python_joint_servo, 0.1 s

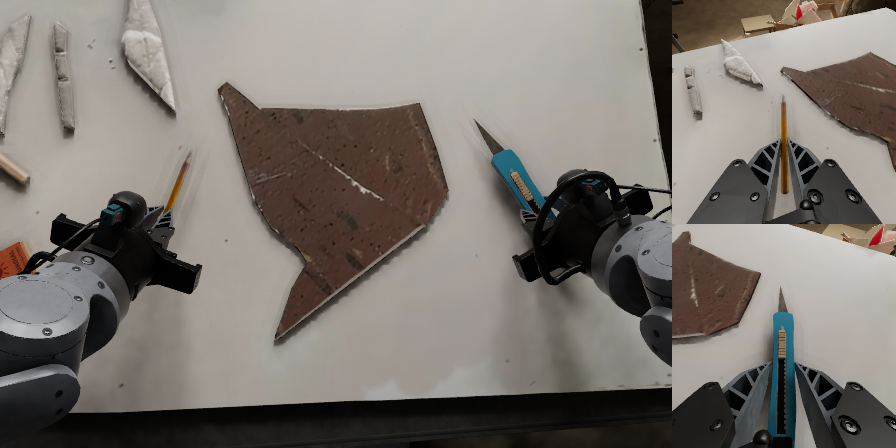R joints 97 18 -146 -113 63 23 -15, 322 -218 27, 46 26 -85, 50 -87 0, 25. L joints 60 -22 -1 -120 -73 7 39, 308 167 35, 58 -21 -79, -34 -94 0, 7. Camera 152 -2 854, 18 -1 -98, 0 -100 1
right.servo_j([1.691, 0.320, -2.557, -1.967, 1.097, 0.402, -0.254])
right.gripper.move(0.025)
left.servo_j([1.050, -0.383, -0.017, -2.089, -1.274, 0.123, 0.683])
left.gripper.move(0.007)

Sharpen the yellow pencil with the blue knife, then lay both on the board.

right.servo_j([1.688, 0.324, -2.562, -1.958, 1.089, 0.397, -0.250])
right.gripper.move(0.000)
left.servo_j([1.055, -0.390, -0.012, -2.074, -1.269, 0.117, 0.677])
left.gripper.move(0.000)
